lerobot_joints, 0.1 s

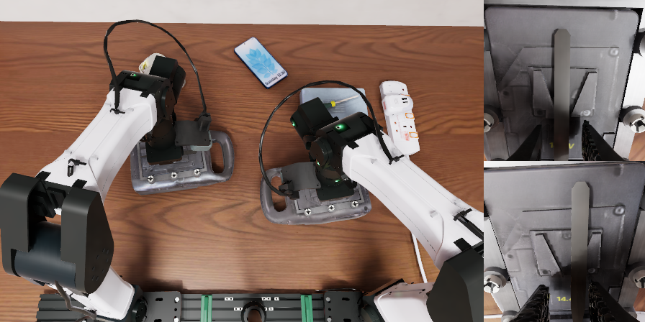R joints 27 94 66 -66 11 -72, 254 -161 105, 2 -20 -98, 99 14 -1, 24. L joints -14 105 79 -66 -2 66, 322 186 102, -3 6 -100, -98 -19 2, 23. Camera 64 34 792, 33 -1 -94, 0 -100 1
{"right_j1.pos": 26.8, "right_j2.pos": 93.8, "right_j3.pos": 65.6, "right_j4.pos": -65.7, "right_j5.pos": 10.7, "right_j6.pos": -72.1, "right_grip.pos": 26, "left_j1.pos": -14.1, "left_j2.pos": 105.4, "left_j3.pos": 79.0, "left_j4.pos": -65.7, "left_j5.pos": -2.4, "left_j6.pos": 66.4, "left_grip.pos": 26}

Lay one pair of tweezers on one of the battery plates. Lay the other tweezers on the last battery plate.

{"right_j1.pos": 26.9, "right_j2.pos": 94.0, "right_j3.pos": 65.7, "right_j4.pos": -65.9, "right_j5.pos": 10.5, "right_j6.pos": -72.0, "right_grip.pos": 27, "left_j1.pos": -14.0, "left_j2.pos": 105.5, "left_j3.pos": 79.7, "left_j4.pos": -66.3, "left_j5.pos": -2.6, "left_j6.pos": 66.6, "left_grip.pos": 27}
